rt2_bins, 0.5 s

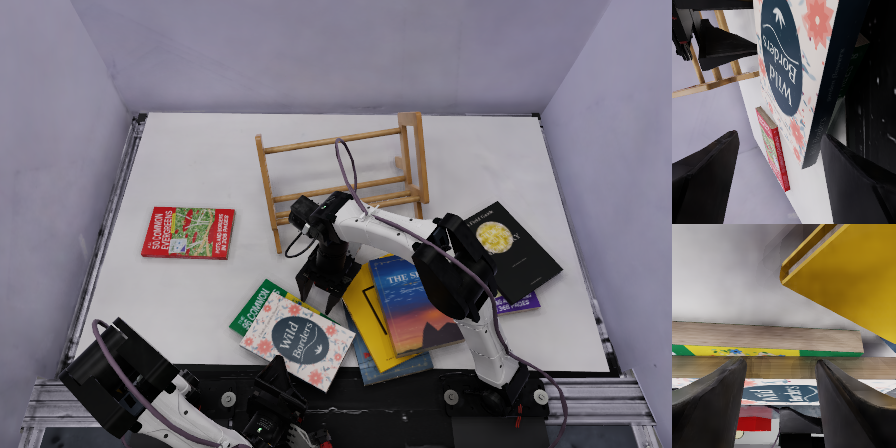R 194 43 42, -21 11 -97, -47 -88 0, 52. L 37 115 75, 80 -42 -42, -38 19 -91, 59. Camera -157 14 953, 51 -1 -86, -1 -100 0

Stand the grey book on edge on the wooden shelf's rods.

0 128 126 128 130 128 126 111 128 129 118 129 128 128 88
